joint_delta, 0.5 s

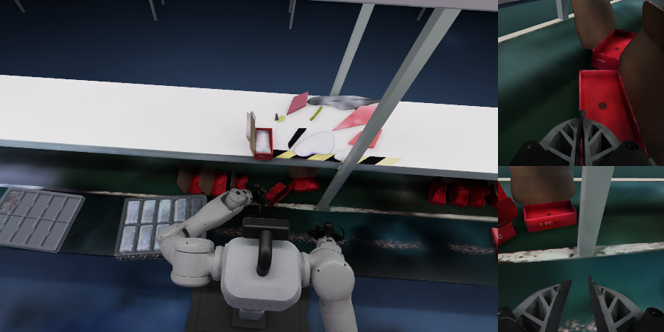R joints -144 -73 103 -136 25 31 -12, 299 -303 132, 78 -12 -62, -13 -99 4, 23. L joints 66 -60 -34 -89 -38 24 0, 482 -35 80, 57 -60 -56, -72 -70 1, 0. Camera -174 42 1321, 54 2 -84, 7 -100 2

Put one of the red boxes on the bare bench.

R500500500500500500500501 L501498498499500501500526
